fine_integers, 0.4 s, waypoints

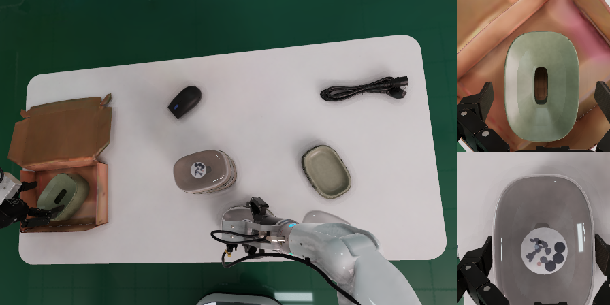R 378 -108 20, 0 45 -89, 100 -3 -1, 97. L 451 425 86, 31 -21 -93, -57 -82 0, 103. Camera 456 -200 894, 13 16 -98, 2 -99 -16
37784,-10826,1963,-19928,-19273,-4637,9657,45053,42487,8629,28434,-8897,5554,10263

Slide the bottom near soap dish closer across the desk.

36552,984,2190,-19664,-19461,-4776,8302,45043,42486,8614,28440,-8896,5556,10320
